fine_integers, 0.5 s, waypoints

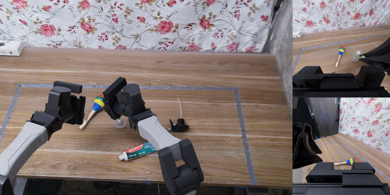R 419 37 186, 55 77 -33, 81 -58 0, 13. L 375 139 196, 78 -16 -60, -20 -98 0, 43. Camera -330 -138 1166, 63 2 -77, 3 -100 0
41865,3714,18630,-19549,-10080,-13920,1333,37482,13938,19638,27197,-2779,13597,4324

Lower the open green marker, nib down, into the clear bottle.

42774,18999,12440,-20341,-9041,-13957,0,28459,26019,24027,28536,794,13788,4303
